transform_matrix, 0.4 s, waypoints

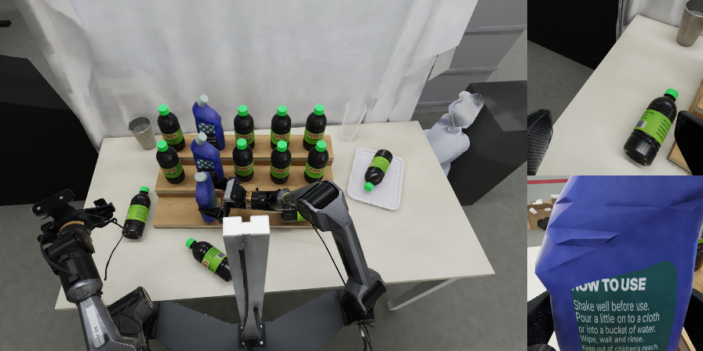R 331 128 130, 19 97 -13, 98 -20 -2, 87. L 212 417 293, 68 41 -61, 49 -87 -3, 90. Camera -159 -22 976, 56 -4 -83, -6 -100 0
right matrix: 0.045 0.980 0.193 0.331 0.124 -0.197 0.973 0.128 0.991 -0.020 -0.130 0.130; gripper: 0.087
left matrix: 0.542 0.494 0.680 0.212 0.279 -0.869 0.409 0.417 0.793 -0.032 -0.608 0.293; gripper: 0.090

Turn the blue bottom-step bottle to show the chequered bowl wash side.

right matrix: 0.054 0.978 0.201 0.331 0.130 -0.206 0.970 0.128 0.990 -0.027 -0.138 0.130; gripper: 0.099
left matrix: 0.542 0.494 0.680 0.212 0.279 -0.869 0.409 0.417 0.793 -0.032 -0.609 0.293; gripper: 0.089
